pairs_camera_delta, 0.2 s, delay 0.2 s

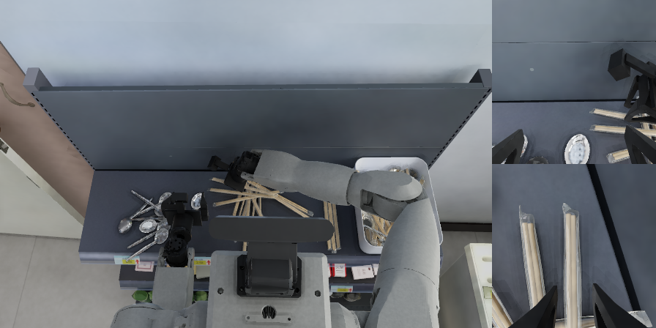R -51 59 1440, -31 28 91, 34 -86 38, 30. L -178 99 1283, 5 -69 72, 100 1 -6, 89. Camera 1330, -2 -46 -89

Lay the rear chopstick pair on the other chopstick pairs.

R: position x=+0 y=+5 z=+10 rotation rx=-0.1 ry=+0.0 rz=+0.0 grip=+1
